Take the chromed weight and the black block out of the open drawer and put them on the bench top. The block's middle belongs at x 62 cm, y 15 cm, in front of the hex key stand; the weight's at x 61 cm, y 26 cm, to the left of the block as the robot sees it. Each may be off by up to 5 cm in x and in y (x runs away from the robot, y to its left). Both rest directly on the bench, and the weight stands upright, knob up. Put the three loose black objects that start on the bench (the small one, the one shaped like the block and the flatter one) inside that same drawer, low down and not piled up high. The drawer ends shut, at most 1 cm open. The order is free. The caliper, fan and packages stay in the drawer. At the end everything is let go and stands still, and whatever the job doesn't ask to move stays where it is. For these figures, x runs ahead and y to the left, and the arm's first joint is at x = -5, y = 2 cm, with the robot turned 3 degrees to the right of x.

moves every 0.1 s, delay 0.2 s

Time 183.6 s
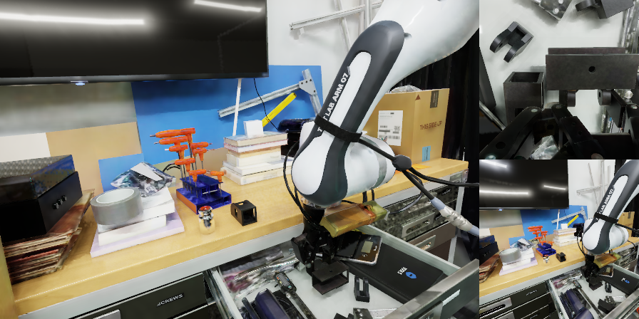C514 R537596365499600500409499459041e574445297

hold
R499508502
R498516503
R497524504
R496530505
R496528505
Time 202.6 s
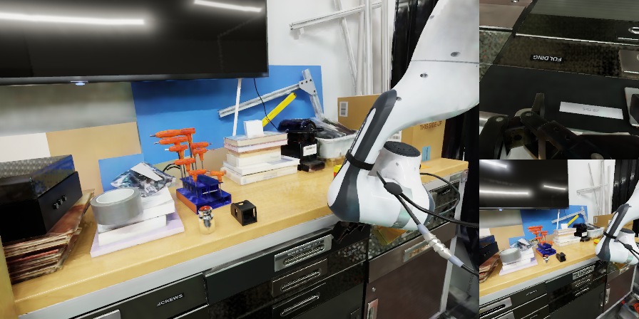C514 R572601406493587548410515459084e589460319

R497501504
R496501505
R495501507
R494501509
R494501511
R493502512
R493503512
R493504512
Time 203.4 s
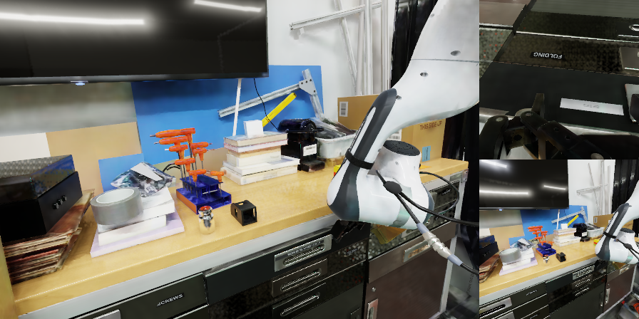C514 R572600408493587549410516459084e589460318

R494505512
R494505513
R493505514
R493506514
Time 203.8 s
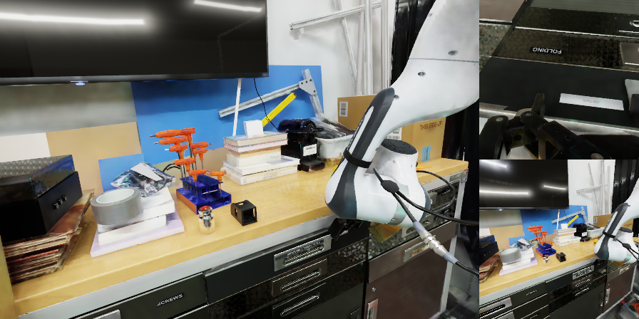C514 R571600409493587549410515459084e589460318

R493506514
R495507510
R497507506
R499507503
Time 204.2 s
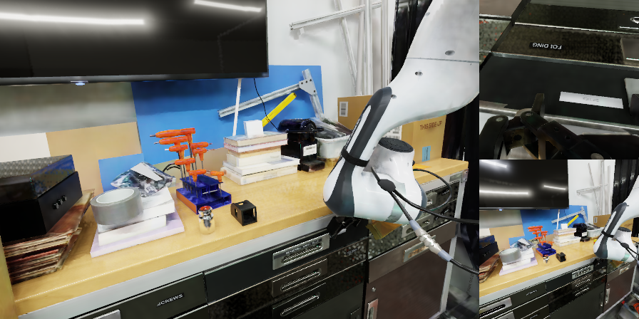C514 R570599410493587549410516459084e588460318

R500507500
R501507497
R501507498
R502506496
R503504495
R504502494
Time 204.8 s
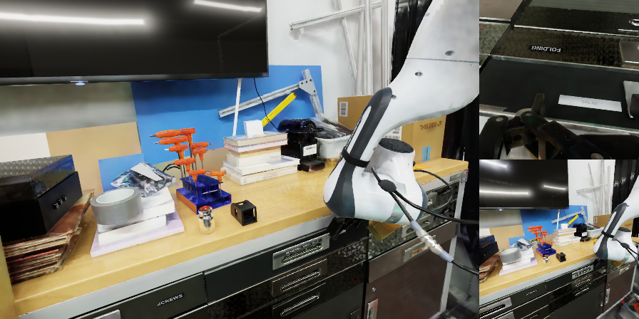C514 R570600409493587548410515459084e588460318

R504500493
R503499492
R503497491
R502497491
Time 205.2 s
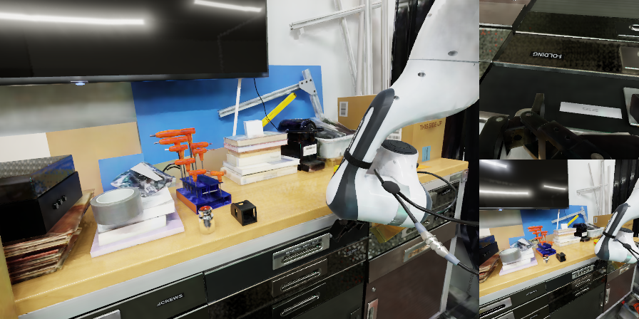C514 R572601407493588548410515459084e589460318

R502496491
R503496491
R503496491
R502497492
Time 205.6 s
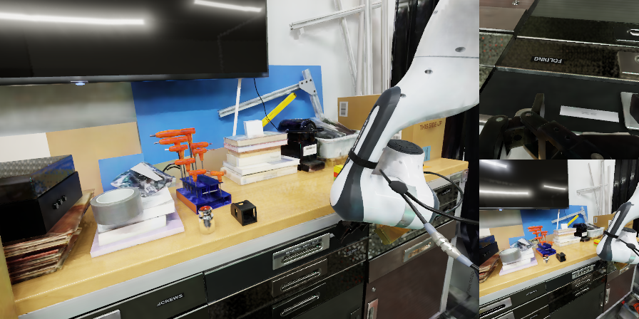C514 R573600404493588548410515459084e590458317

R502496493
R502495493
R502494493
R502493493
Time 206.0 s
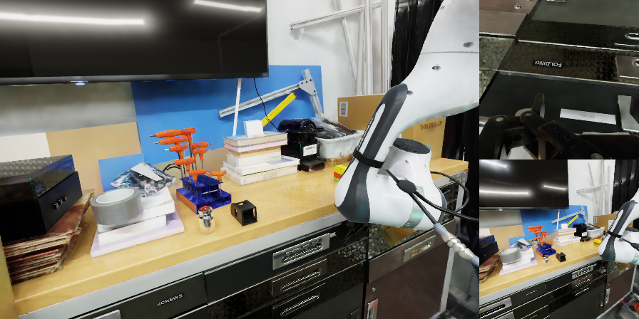C514 R574599402493588548410515459084e591457316

R502493493
R502493492
R502493492
R503493492
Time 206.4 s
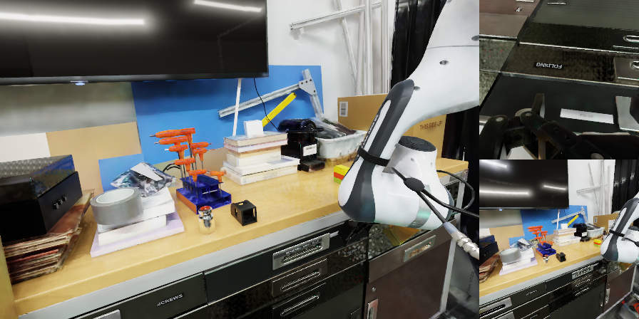C514 R575598400493588548410515459084e592456314

R503493493
R503492493
R502494495
R501493495
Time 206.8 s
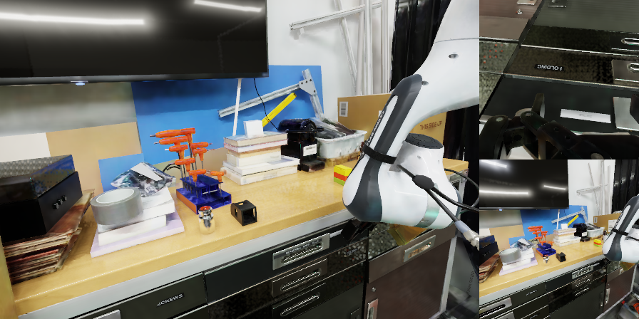C514 R576596397493588548410515459084e593454312

R501493496
R501492496
R501491495
R502490495
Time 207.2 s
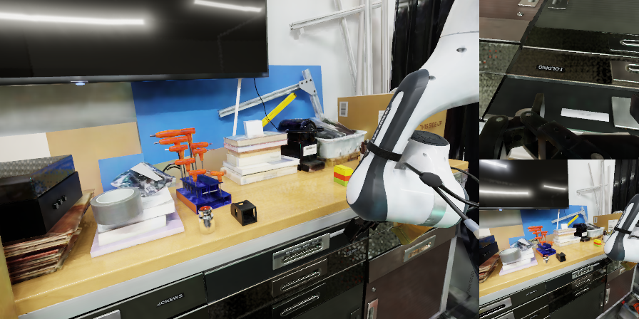C514 R577594396493588548410515459084e593452310

R502490495
R502490495
R501490494
R501492495
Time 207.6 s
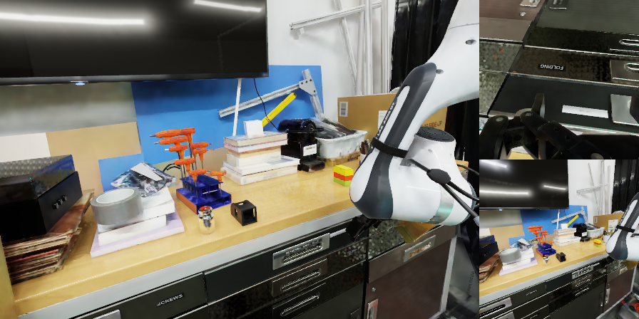C514 R577592395493587549410516459084e594450308

R500495497
R499497498
hold
hold
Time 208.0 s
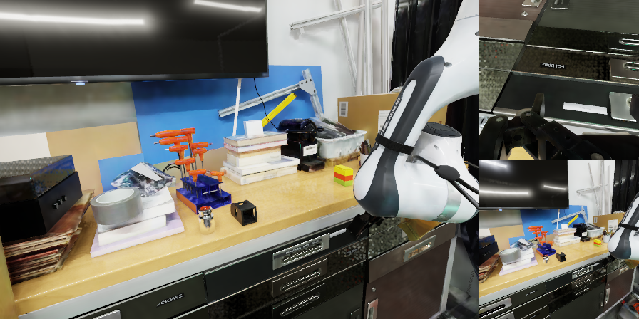C514 R578590393493587549410516460084e594449306

hold
hold
hold
hold
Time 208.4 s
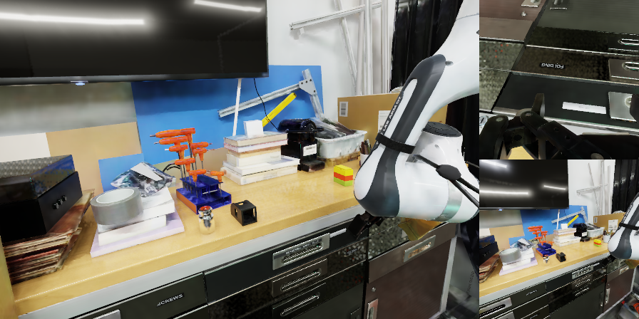C514 R578590393493587549410516459084e594449306

hold
R500500502
R500501502
R500501502
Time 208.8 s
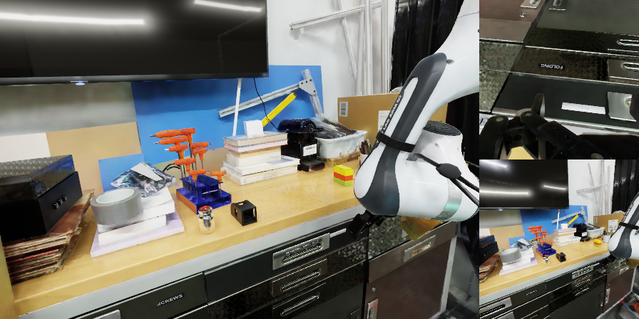C514 R578590393493587548410515459084e594448306

R500501502
R499501502
R500501502
R500501502
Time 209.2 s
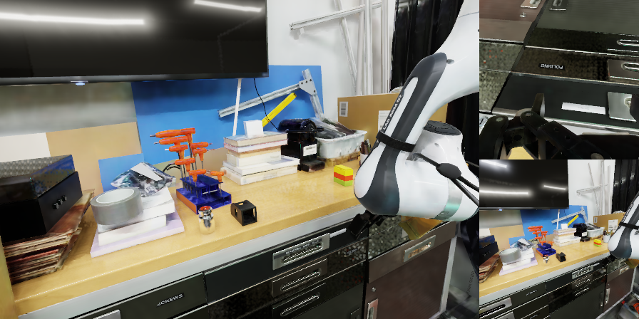C514 R578590393493587548410515459084e594448306

hold
hold
hold
hold
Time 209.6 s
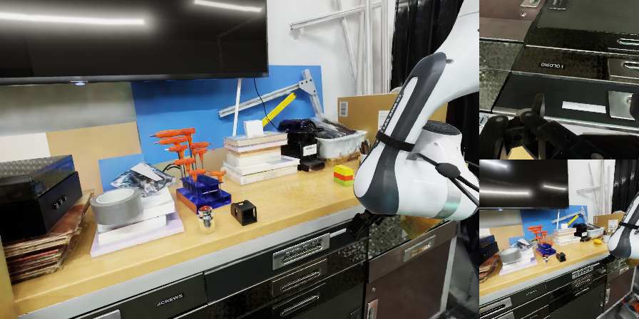C514 R578590393493587548410515459084e594448306

hold
hold
hold
hold
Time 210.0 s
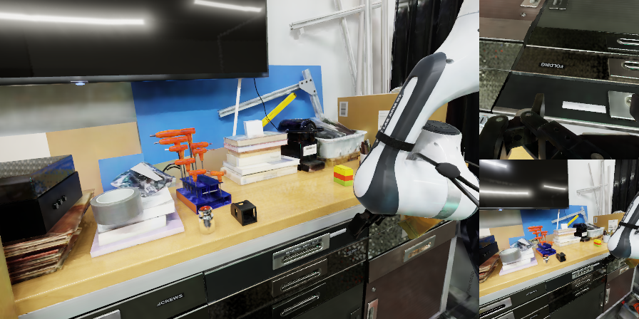C514 R578590393493587548410515459084e594448306

done
